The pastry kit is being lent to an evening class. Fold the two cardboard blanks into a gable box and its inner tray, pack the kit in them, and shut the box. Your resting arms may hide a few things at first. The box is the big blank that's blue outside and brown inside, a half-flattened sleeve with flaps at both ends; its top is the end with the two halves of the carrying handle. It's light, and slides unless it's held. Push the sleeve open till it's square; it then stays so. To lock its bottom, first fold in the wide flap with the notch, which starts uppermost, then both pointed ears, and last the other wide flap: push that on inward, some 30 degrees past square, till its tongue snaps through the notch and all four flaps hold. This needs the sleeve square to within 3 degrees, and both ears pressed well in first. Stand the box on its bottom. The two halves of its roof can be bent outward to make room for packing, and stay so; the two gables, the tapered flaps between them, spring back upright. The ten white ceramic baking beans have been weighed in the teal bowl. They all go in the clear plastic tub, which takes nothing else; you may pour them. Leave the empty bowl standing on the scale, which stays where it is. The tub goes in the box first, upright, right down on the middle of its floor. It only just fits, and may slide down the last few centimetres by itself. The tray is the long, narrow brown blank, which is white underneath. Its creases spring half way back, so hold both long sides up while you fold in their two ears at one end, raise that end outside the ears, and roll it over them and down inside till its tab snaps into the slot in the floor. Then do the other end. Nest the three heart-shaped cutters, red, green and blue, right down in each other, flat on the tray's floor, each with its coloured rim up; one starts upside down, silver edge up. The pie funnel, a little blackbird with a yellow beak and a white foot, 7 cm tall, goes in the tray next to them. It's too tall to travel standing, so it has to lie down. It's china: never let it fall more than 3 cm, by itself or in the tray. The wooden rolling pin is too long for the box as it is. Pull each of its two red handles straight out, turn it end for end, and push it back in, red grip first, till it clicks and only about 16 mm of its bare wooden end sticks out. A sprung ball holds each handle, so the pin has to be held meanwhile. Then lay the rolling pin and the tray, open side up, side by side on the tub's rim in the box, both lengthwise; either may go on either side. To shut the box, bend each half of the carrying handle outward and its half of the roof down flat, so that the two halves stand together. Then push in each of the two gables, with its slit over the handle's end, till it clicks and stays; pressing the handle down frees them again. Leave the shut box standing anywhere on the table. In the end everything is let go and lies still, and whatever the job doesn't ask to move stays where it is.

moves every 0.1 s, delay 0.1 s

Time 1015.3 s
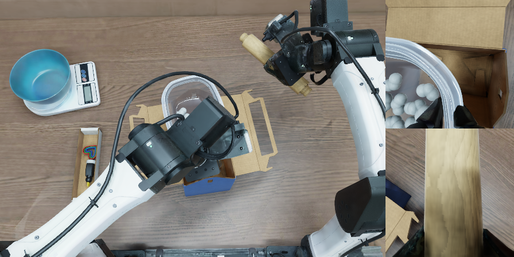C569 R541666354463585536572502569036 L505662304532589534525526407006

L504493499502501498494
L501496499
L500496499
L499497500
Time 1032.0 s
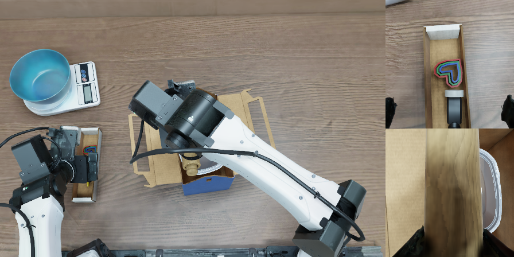C569 R492668314495595532599500517036 L421701309501581558600502495082

L497519493498495498500
L499517492497495498500
L499514493497496498500
L500512494497497498500
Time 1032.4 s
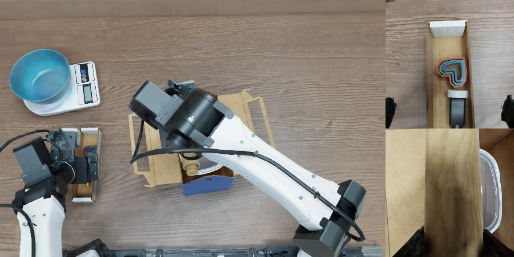C569 R492668314494594532599500517036 L420704308499581558600502498082

L501512494498497498500
L501511494498497498500
L501511494498498498500
L500508496498498498500
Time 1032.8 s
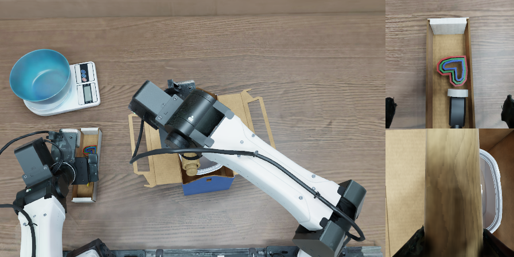C569 R492668314494594532599500517036 L420705308499582558600502499082

L500505498
L500503499
hold
hold
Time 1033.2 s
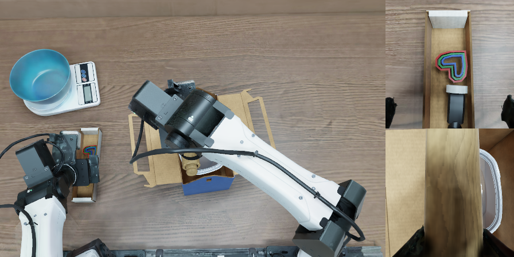C569 R492668314494594532599500517036 L420706307500582557600500500082

hold
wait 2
R503514500497500499490
R506528499495500498490
R507528498495500498490
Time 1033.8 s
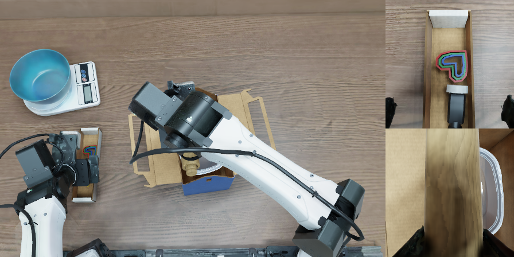C569 R492671314495595531599499517036 L420707307500583556600500500082

R507526499494500499490
R504525500493500499490
R501522499493499500490
R497520499493498502490
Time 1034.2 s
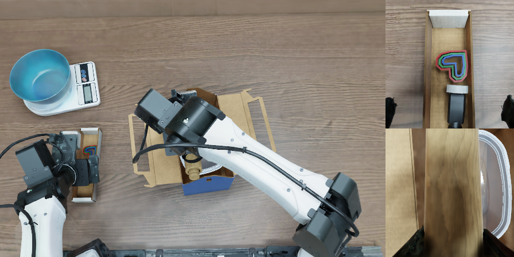C569 R494681313498597526599498516036 L420707307500583556600500500082

R497515499494498501490
R499511498495498500490
R500510506496499499490
R502511514497500499490
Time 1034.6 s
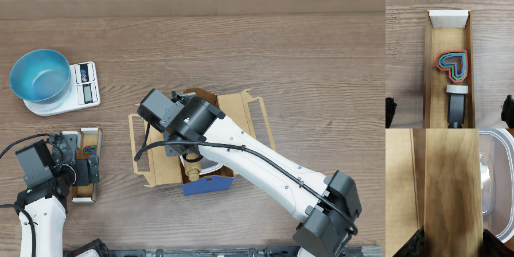C569 R493683313495597523599501517036 L420707307500583556600500500082

R503513517498500500490
R502511515500500502490
R500515508502499506490
R502521502503499509490
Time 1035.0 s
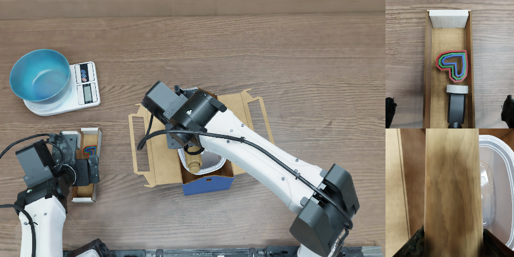C569 R493687318494597524599503515036 L420707307500583556600500500082

R501517497505499514490
R498507496507499518490
R498498495505499514490
R499500495504500512490
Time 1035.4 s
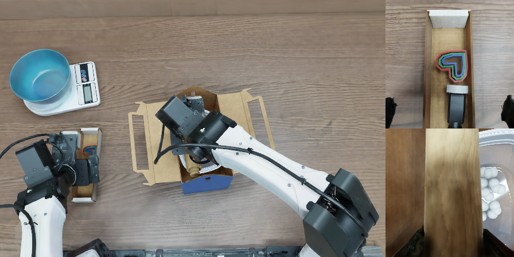C569 R492695319480593531597516516036 L420707307500583556600500500082

R497503497505501513490
R498504497505501512490
R500500496503501509490
R499498498503502508490
